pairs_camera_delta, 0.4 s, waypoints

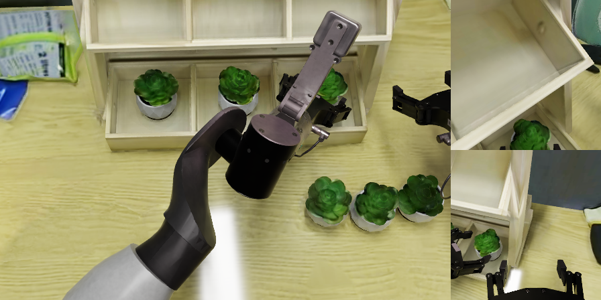R 272 -84 758, -24 -51 83, 96 -27 11, 71. L 138 -85 840, 39 -37 84, 85 49 -18, 70. Camera 832, 0 -36 -93

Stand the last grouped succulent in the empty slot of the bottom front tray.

R: position x=+0 y=+0 z=+0 rotation rx=+0.0 ry=+0.3 rz=+0.0 | L: position x=-31 y=+27 z=-74 rotation rx=+0.1 ry=+0.3 rz=-0.2 grip=+1
